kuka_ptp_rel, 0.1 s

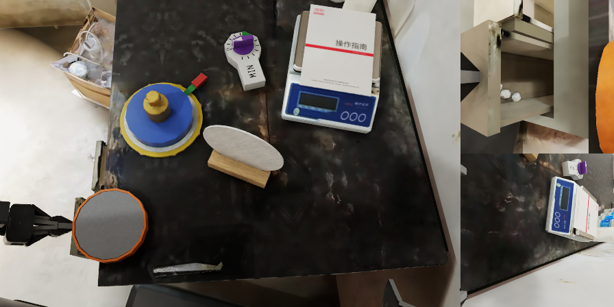R joints 55 -8 -41 -159 -22 48 30, 251 -329 131, 78 20 -59, 25 -97 0, 107. L joints 16 63 -37 -65 26 -46 -40, 200 337 -116, 26 -78 -57, -95 -31 -1, 0. Camera 155 -53 719, 35 9 -93, 25 -97 0

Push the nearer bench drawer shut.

L: PTP_REL {A1 -0.12, A2 0.22, A3 -0.20, A4 -3.28, A5 -0.90, A6 2.88, A7 1.84}
